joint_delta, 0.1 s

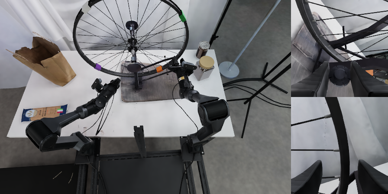R joints 13 91 -35 11 -51 19, 432 -232 266, 100 8 -1, 7 -90 -43, 45. L joints -42 73 -32 -65 -21 -5, 319 125 223, 85 -30 -43, 18 -60 78, 28. Camera -192 -48 1021, 46 1 -89, -2 -100 -2

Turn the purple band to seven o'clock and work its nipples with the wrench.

R491543455490518507501 L477552481474434618472
